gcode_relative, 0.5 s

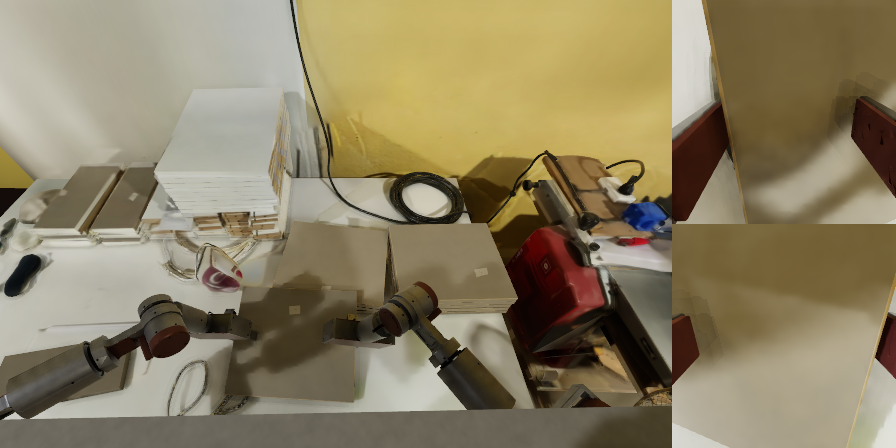R 372 -7 80, 21 32 -92, 0 -94 -33, 84. L 395 265 72, 17 -33 -93, -13 -94 31, 62. Base. Head 0 50. Camera 58 3 935, 65 0 -76, -2 -100 -1

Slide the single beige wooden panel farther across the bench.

T1 G91 G1 X-0.5 Y-0.3 Z-0.7
T2 G91 G1 X-0.2 Y2.6 Z0.1 A0.0 B-0.1 C0.1 S50.6
